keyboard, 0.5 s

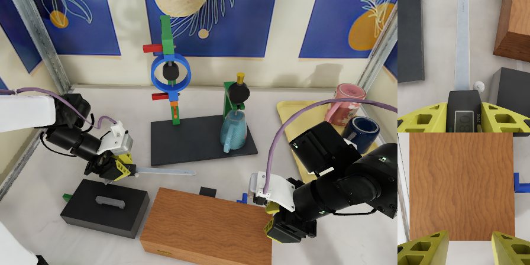R 137 485 227, -47 88 11, 23 1 97, 35. L -191 523 388, 68 74 0, 0 0 -100, 27. Camera 606, -1 71 70, 100 1 0

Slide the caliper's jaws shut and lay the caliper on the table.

L> a45 f9 w38 q4 x11
